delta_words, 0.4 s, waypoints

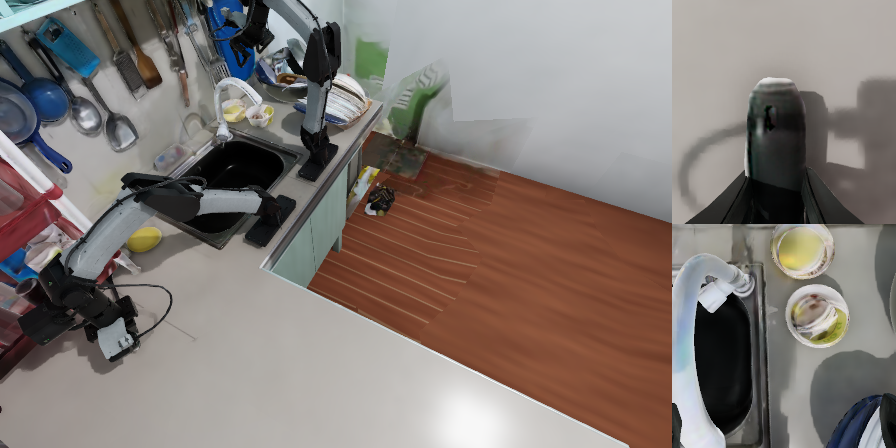R -282 509 1064, -39 90 21, 47 0 88, 98. L -513 797 260, 4 100 -7, -78 -2 -63, 25. Camera 962, 0 80 60, 100 0 0

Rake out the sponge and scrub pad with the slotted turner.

R right 0 L left 20 up 8 away 2 tipnear 1 cw 7 tipleft 2 close 25
